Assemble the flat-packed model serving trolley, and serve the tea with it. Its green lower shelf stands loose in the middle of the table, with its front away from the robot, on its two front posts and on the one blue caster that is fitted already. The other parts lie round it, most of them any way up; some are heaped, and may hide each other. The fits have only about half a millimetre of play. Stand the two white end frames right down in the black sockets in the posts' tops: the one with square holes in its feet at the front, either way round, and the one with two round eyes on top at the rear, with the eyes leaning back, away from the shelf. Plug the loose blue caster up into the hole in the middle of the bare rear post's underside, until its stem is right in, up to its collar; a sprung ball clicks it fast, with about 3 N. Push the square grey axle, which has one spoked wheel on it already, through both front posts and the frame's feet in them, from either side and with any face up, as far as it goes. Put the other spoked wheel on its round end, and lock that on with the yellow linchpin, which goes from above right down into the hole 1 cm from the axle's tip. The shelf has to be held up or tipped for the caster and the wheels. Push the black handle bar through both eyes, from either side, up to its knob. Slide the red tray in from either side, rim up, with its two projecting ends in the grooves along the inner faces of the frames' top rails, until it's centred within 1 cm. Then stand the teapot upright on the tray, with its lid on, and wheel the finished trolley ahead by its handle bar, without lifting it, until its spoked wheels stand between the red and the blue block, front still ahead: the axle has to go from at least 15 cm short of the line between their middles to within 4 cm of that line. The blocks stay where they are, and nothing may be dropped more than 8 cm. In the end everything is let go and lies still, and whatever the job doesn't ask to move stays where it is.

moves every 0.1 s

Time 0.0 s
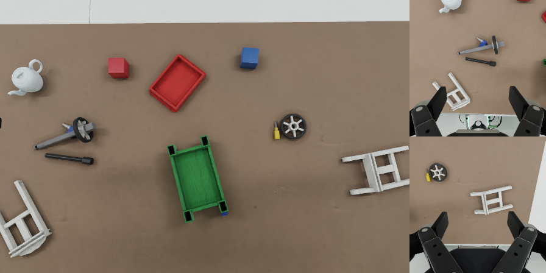C583 R616632275498600501600502500088e606583156 L389639270503600497600497506088e399585155

R477510490500490501460 L498525505500488500468
R453521481501479503460 L496549510500476501468
R432530471501471504460 L494572515501467501469
R421534463502467505462 L493583516501463502485
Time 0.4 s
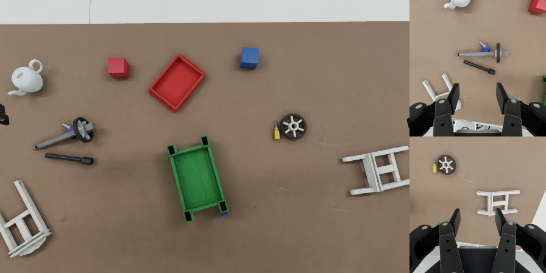C583 R604638272496600499598504519051e605583153 L388652274503600498596498528056e399585156

R419534458503466506477 L492586515500461502500
R422533456503465507485 L492583514500460502500
R424534456503465507500 L491580514501460503500
R426534458503466507500 L490578515501461503500
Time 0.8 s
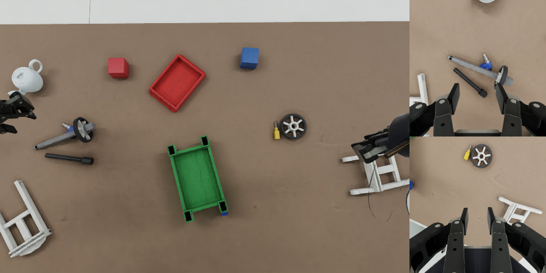C583 R579648261492600497585508553032e602581145 L386678279503600498577498564056e397587163

R426535460503466507500 L490576515501463504500
R425534461503466507500 L489574514501465504500
R425534461503466507500 L491567511501474504500
R425533462503466507500 L493560508500483503500
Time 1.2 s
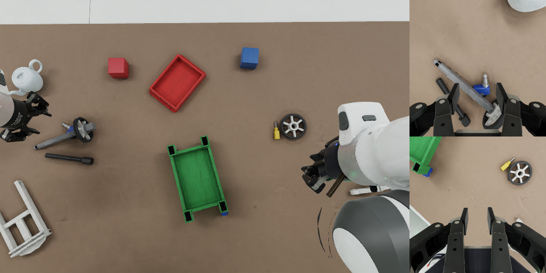C583 R556659250488599494561512579032e601581140 L384701282503600499552499585056e396591171

R426533462503466507500 L495538504500491503500
R426533463503466507500 L496518503501495503500
R426533464502466507500 L497502502501497503500
R424534466502465507500 L498495501501498503500
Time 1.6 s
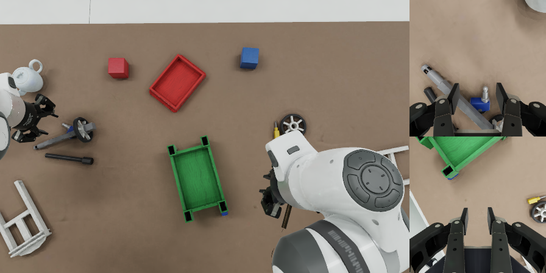C583 R533668239486599492529512595032e599581140 L384710283503600499547500588056e395594176

R423536469501465507500 L498494500501499503500
R422537470500465508500 L498494500501499503500
R422538472500466507500 L499494500
R423538473500467507500 L499495500
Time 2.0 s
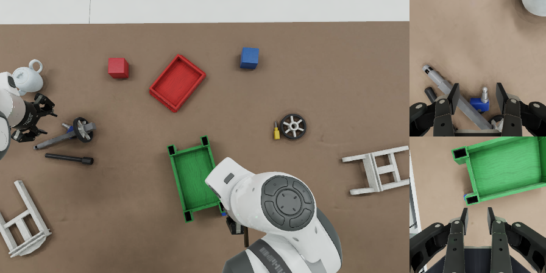C583 R512679228485598488493511599032e595582146 L383709284501600500546500589056e395593175

R436541479499475506500 L499497499
R449544485499482505500 L499499498
R468532494499490504500 L499501498
R482519500499495503500 L500502497
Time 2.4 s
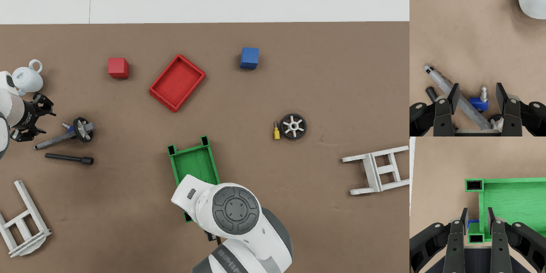C583 R498692222485598484475512596032e589584154 L383708284500600500546500589056e396593175

R491506504500497503500 L501502498
R493498504500498502500 L501502498
R494495504
R494496503
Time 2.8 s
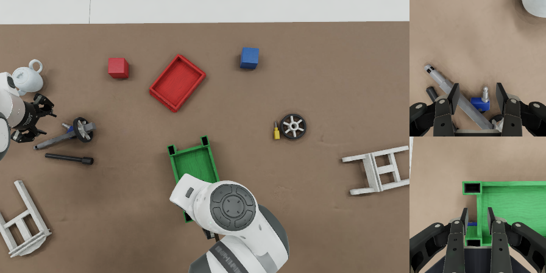C583 R497692222484597484474511596032e588585155 L383708283500600500546500589056e395593175

R496498502
R497500501
R498501500
R498501499
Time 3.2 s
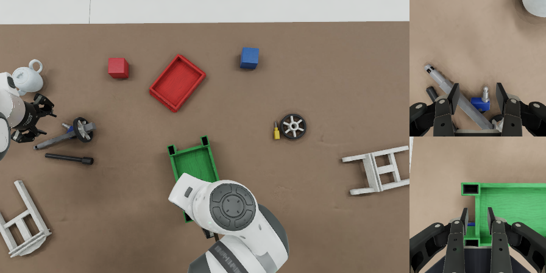C583 R497692223484597484473511596032e588585155 L383708283500600500546500589056e396593175

hold
hold
hold
hold
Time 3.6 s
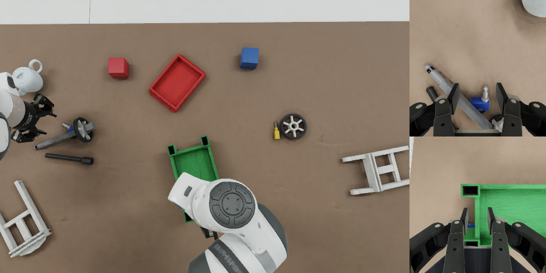C583 R496692223483597484473511596032e588585156 L383708283500600500546500589056e396593175

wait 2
R500509498 L501511501500502500500
R499518496 L502522501500504500500
R497525495 L502528501500504500500
R496530495 L502532502500504499500
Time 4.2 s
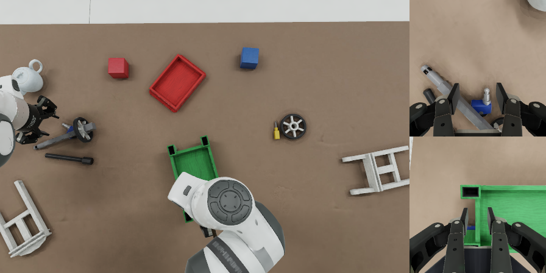C583 R496695222484597482473513595032e587585158 L384712282500600500547500588056e396593175

R497527496 L505526501500503499500
R498522496 L508520500
R500513497 L512512498
R501507498503501501500 L514507497
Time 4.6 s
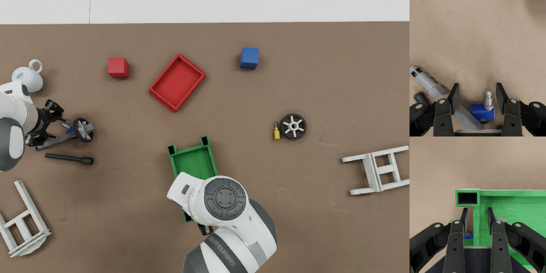C583 R494701222483597481473514595032e585587161 L386717281500600501549500587056e396594177

R502503498503501501500 L514504496
R503503498503501501500 L514502495
R503503497 L513501493
R503503497 L513500492
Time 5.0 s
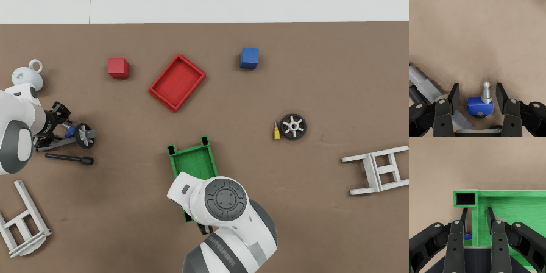C583 R494702222483597482473513595032e585587161 L391718280500600500550500587056e397594176

R503502496 L513499492
R503499497 L512499492
R503497498 L511500492
R503495499 L510500493
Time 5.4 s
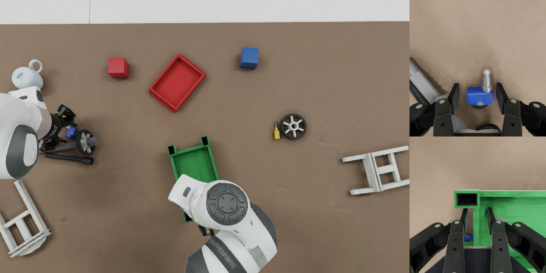C583 R494703221482597483473512596032e585586160 L394718278501600500550499587056e398593175

R502496499 L506500495
R502498499 L503500497
hold
hold
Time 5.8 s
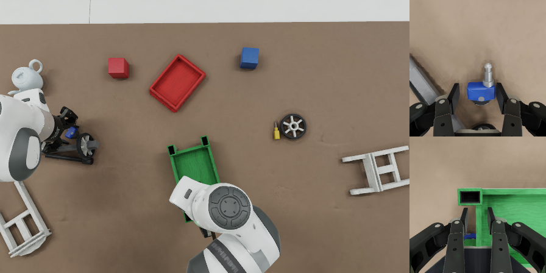C583 R495702221482597484473511596032e586586158 L396718277501600500550499587056e398592174

hold
hold
R499501501500500500468 L500499501500499500460
R499501501500500500468 L500499501500500500460
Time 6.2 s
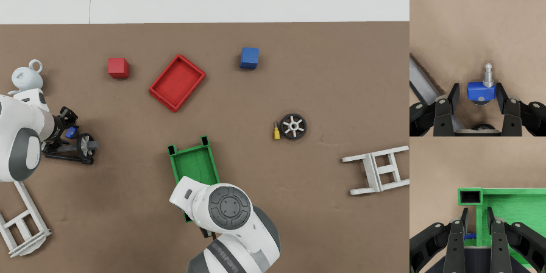C583 R495702221482597484473511596023e586586158 L396718277501600500550499587048e398592174

R499501501500500500469 L500499501500500500460
R499501501500500500485 L500500500500500500460
R499501501500500499491 L500500500500500500462
R499501501500500499491 L500500500500500500462
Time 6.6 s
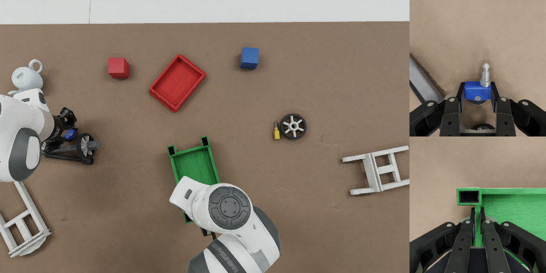C583 R495702221482597484473511596009e586586158 L396718277501600500549499587038e398592174

R499501501500500499491 L500500500500500500462
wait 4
R499490502500500502491 L495496504
R499479503499501504491 L490493508
R498465506499502512491 L485484512
R498451509498504519491 L480475516
R501446512499504525491 L483464513
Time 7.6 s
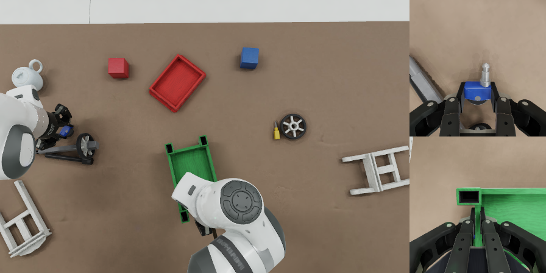C583 R492695222471594482476512596009e588585157 L393714279500600502548498588038e398592173

R505448513501504527491 L487456509
R508457510501504527491 L492466505498502500490
R509466508502505527491 L495478502498503500490
R508475508502505527491 L497491501498503499490
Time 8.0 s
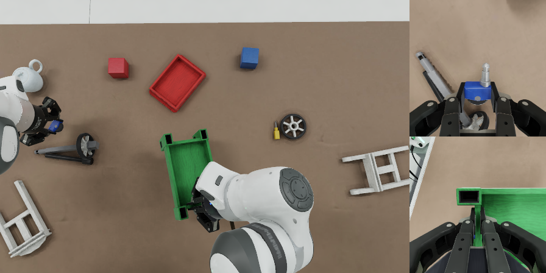C583 R491684226446582481479509597009e592583151 L391704281500600502548498588038e398590170

R508481509503506527491 L497500501498503499490
R508488510503506527491 L497502501498503499490
R507492510503506526491 L497502501498502499490
R507494508503504520491 L497502502
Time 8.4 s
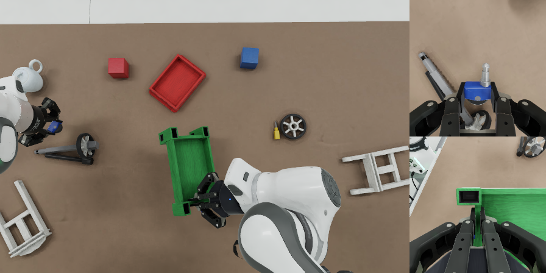C583 R492683229426565484484505599009e594583150 L390704280500600501549499587038e398590170

R506495506503503516491 L498501503
R502494505502502515491 L500502504
R500495506502502516491 L502502504
R500497507502502517491 L503502503
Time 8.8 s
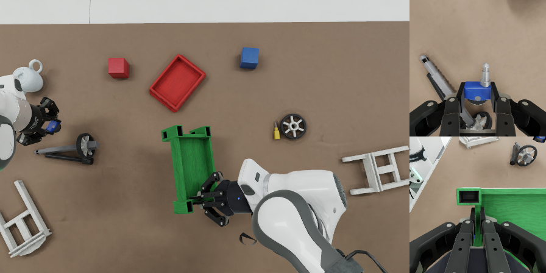C583 R492684229418555487487503599009e594583151 L389704281500600500550500587038e397591171

R501497507502502513491 L503502502
R502495506502501510491 L503500501
R501492505502500507491 L503499500
R500489504503500506491 L503499500
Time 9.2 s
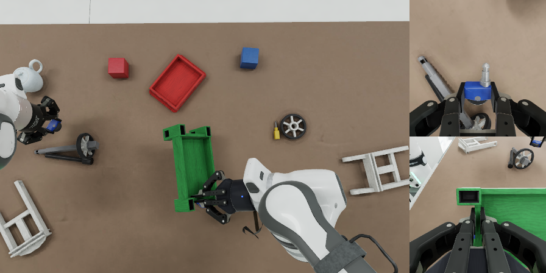C583 R493686230415551488488503599009e594583154 L389705281500600500549500587038e397591172

R500488504503500505491 L503499499
R500488504503500505491 L502499499
R501489504503500504491 L502499499
R501491503502500503491 L502499499
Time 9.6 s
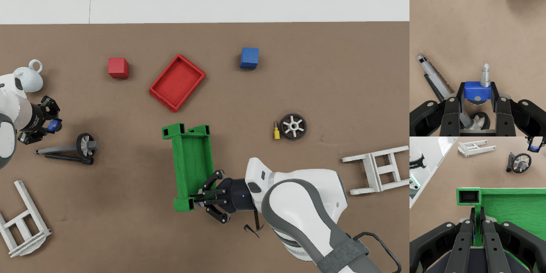C583 R492685231413548488487501599009e594583154 L390705281501600500549499587038e397591172

R501493502
R500494500
R500496499
R500498499
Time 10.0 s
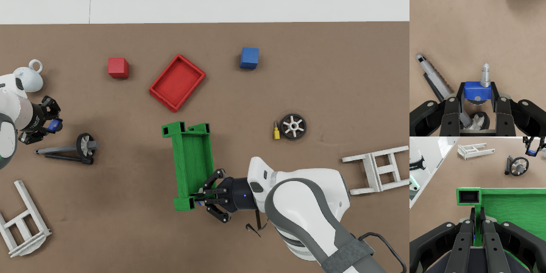C583 R493683231412547489487500599009e594583153 L390705281501600500549499587038e397591172

hold
R500501498
R500502498
R500502498
R500502498
R500502498
R500502498
R500502498
hold
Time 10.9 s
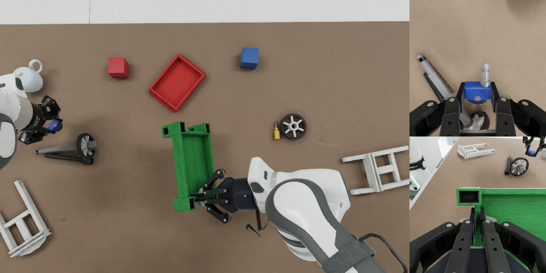C583 R493683231412547489487500599009e594583153 L390704281501600500549499587038e397591171

hold
hold
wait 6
L507485494506516499490
L514469489512532498490
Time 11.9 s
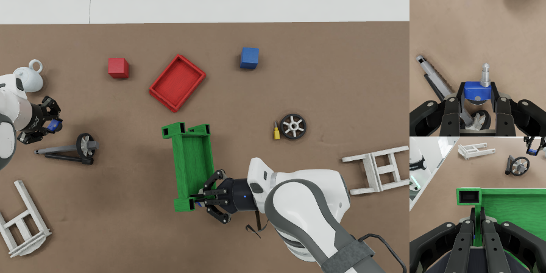C583 R493683231412547489487500599009e594583153 L391704281501600501552499585038e398591171

L525457482517544497490
L532451473521548497490
L542456461522550497490
L550463454522550498490
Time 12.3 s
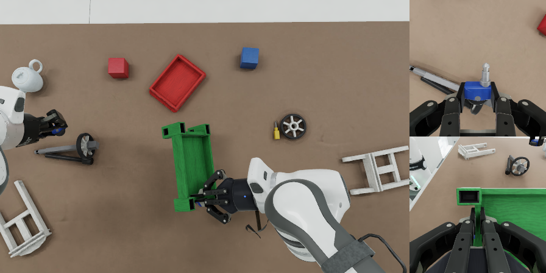C583 R493683231412547489487500599009e594583153 L402690276514598517588480543038e401584153

L560477447521547499490
L567487444520543499490
L571496443519540499490
L571501443518539499490
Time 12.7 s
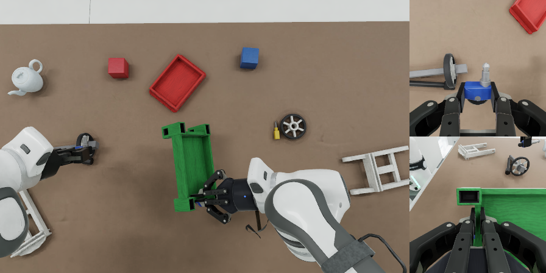C583 R493683231412547489487500599009e594583153 L421685262526593525596473499038e403582135

L569505445518538499490
L568507446518538498490
L568510448518538498490
L568512448518538498490
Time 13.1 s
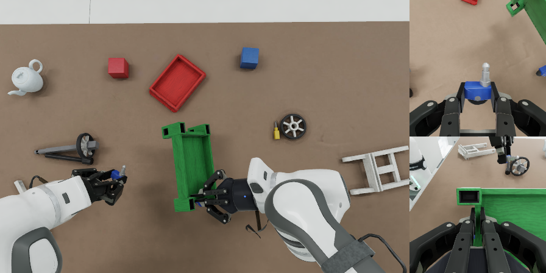C583 R493683231412547489487500599009e594583153 L447689243542587525583474451038e398583122

L560514455520541497490
L553515461521545497490
L538516472522548496490
L528517482522549496490
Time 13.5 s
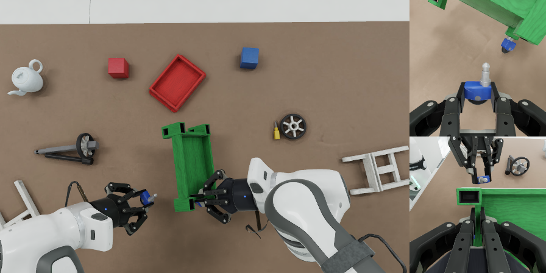C583 R493683231412547489487500599009e594583153 L462693230555581519554482418038e391583123

L528507493519542497490
L533499500516535498490
L528495507510522500490
L521495511506511501490
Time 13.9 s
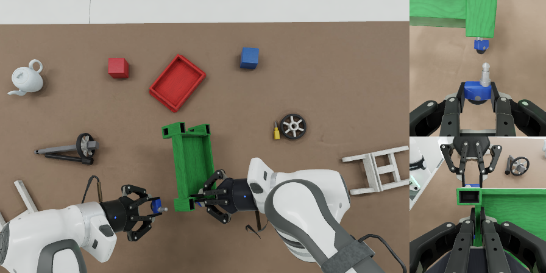C583 R493683231412547489488500599009e594583153 L469694225564576509517497401038e388583128

L512498513503504501490
L506501512
L505501511
L505501511
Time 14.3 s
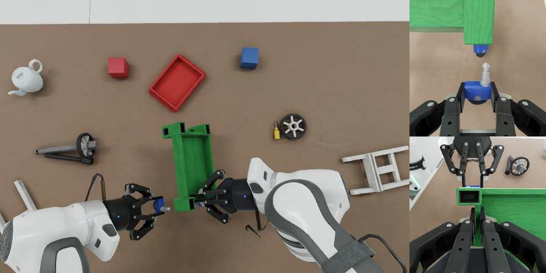C583 R493683231412547489488500599009e594583153 L471694225565576508513499401038e389583129

L504501510
L503502508
L502502505
L501501503
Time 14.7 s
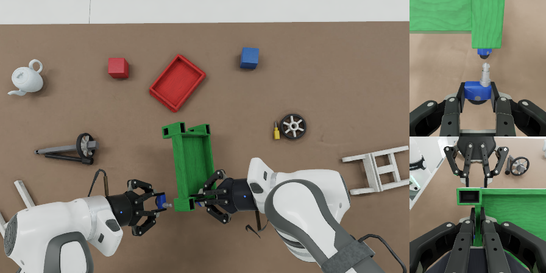C583 R493683231412547489488500599009e594583153 L472694228564576508513499401038e391583132

hold
L499499500
L498498499
L498498499
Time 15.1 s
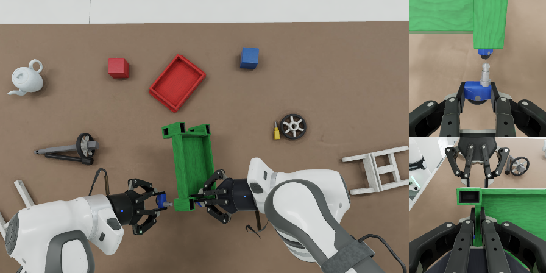C583 R493683231412547489488500599009e594583153 L473694228564577508513499401038e391583132

L498498499
L499498498
L499498498
L499499498
L499499497
L499499497
L499499497
L499499497
L499499497
L499499497
L499499498
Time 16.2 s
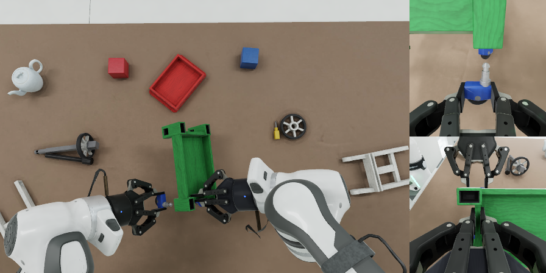C583 R493683231412547489488500599009e594583153 L472694228564576508513500401038e391583132

hold
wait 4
L502499501
L504498502
L507496503
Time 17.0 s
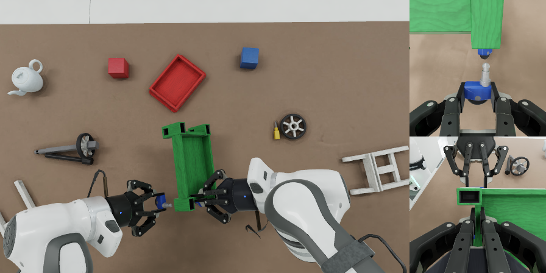C583 R493683231412547489488500599009e594583153 L472694227564576508513500401038e390583131

L508495503
L510493504499499501490
L511492505
L509493505
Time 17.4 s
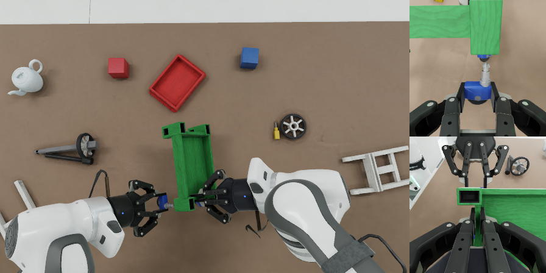C583 R493683231412547489488500599009e594583153 L474693228564576508513500401038e391583131

L507495505
L505497504
L504498504
L504499504
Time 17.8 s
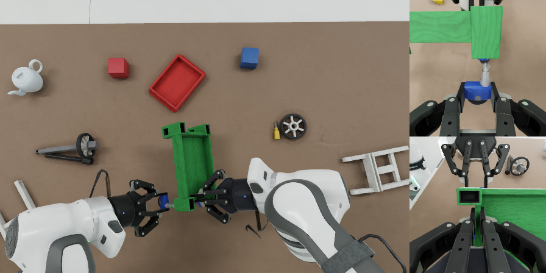C583 R493683231412547489488500599009e594583153 L475692228565576508513500401038e391583131

L504499504
L503499503
L501501503
L501501503
